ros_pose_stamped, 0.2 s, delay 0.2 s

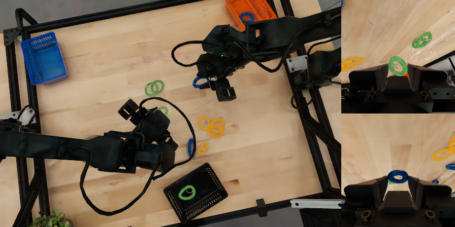R 48 -119 78, -6 55 -84, -100 -3 5, 36. L -28 28 82, 54 -49 -68, 80 54 25, 33. Camera -130 9 714, 15 -2 -99, -20 -98 -1
right_pose: {position: {x: 0.0483, y: -0.1187, z: 0.0775}, orientation: {x: -0.683, y: 0.671, z: 0.223, w: 0.180}}
right_gripper: {position: 0.0363}
left_pose: {position: {x: -0.0284, y: 0.0277, z: 0.0817}, orientation: {x: 0.472, y: 0.786, z: -0.077, w: 0.391}}
left_gripper: {position: 0.0332}

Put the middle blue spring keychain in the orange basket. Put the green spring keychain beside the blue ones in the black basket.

right_pose: {position: {x: 0.0885, y: -0.1646, z: 0.0815}, orientation: {x: -0.630, y: 0.741, z: 0.182, w: 0.145}}
right_gripper: {position: 0.0000}
left_pose: {position: {x: -0.0893, y: 0.0191, z: 0.0849}, orientation: {x: 0.502, y: 0.785, z: -0.096, w: 0.350}}
left_gripper: {position: 0.0000}
